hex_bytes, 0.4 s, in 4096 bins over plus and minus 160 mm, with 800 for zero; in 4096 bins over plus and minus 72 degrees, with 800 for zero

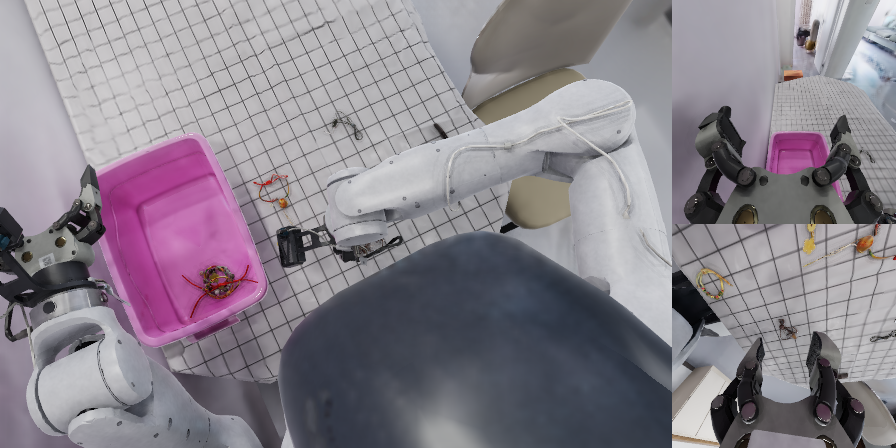R 9 909 137, -9 100 -5, -19 3 98, 61. L -361 552 145, -43 12 90, 90 0 43, 121. Camera 1043, 0 98 18, 100 0 0

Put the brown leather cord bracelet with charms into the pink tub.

50A853B3B7DC78E79F647800800800800800800000
